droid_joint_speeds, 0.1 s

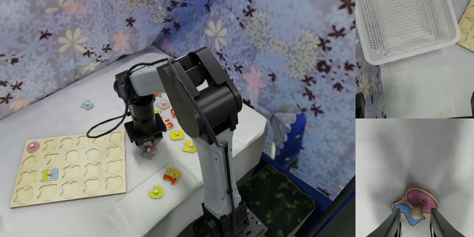R joints -1 109 71 -53 0 13, 333 -233 27, 0 0 -100, -24 -97 0, 29. L joints 13 76 98 -85 6 11, 267 275 314, 48 1 -88, 1 -100 0, 98. Camera -130 6 707, 54 -41 -74, -61 -80 0

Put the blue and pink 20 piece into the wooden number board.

[-0.01, 0.00, 0.00, -0.01, -0.02, -0.01, 0.71, 0.00, 0.00, 0.00, 0.00, 0.00, 0.00, 0.00]
